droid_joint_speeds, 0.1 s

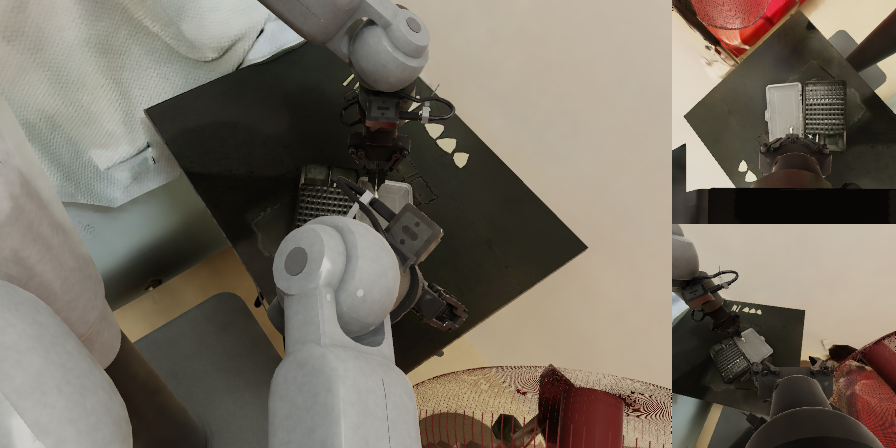R joints -40 20 -10 136 115 -35 66, 407 -205 175, 53 10 -84, 18 -98 -1, 89. L joints 150 78 -85 -73 -21 13 54, 500 15 51, -2 -7 -100, -77 64 -3, 4. Camera 123 -398 850, 30 42 -86, 82 -57 1

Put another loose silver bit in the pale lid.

[0.00, 0.00, 0.00, 0.00, 0.00, 0.00, 0.00, 0.00, 0.23, 0.20, 0.03, 0.52, 0.00, -0.24, 0.15, 1.00]
